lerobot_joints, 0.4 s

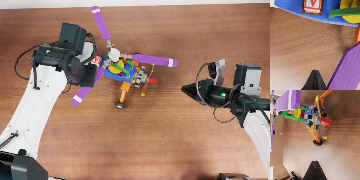R joints -5 75 42 -23 -52 26, 301 -140 173, 42 76 -49, 0 -54 -84, 0. L joints -13 93 82 -64 -1 0, 344 173 185, 26 -5 -96, -22 -98 -1, 0. Camera 24 20 904, 36 0 -93, -3 -100 -1
{"right_j1.pos": -5.2, "right_j2.pos": 74.5, "right_j3.pos": 42.3, "right_j4.pos": -22.5, "right_j5.pos": -52.4, "right_j6.pos": 26.3, "right_grip.pos": 0, "left_j1.pos": -12.8, "left_j2.pos": 93.0, "left_j3.pos": 82.2, "left_j4.pos": -63.5, "left_j5.pos": -0.7, "left_j6.pos": 0.1, "left_grip.pos": 0}

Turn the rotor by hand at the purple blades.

{"right_j1.pos": -5.2, "right_j2.pos": 74.5, "right_j3.pos": 42.3, "right_j4.pos": -22.5, "right_j5.pos": -52.4, "right_j6.pos": 26.3, "right_grip.pos": 0, "left_j1.pos": -18.0, "left_j2.pos": 88.6, "left_j3.pos": 77.4, "left_j4.pos": -63.6, "left_j5.pos": -0.6, "left_j6.pos": 0.1, "left_grip.pos": 0}
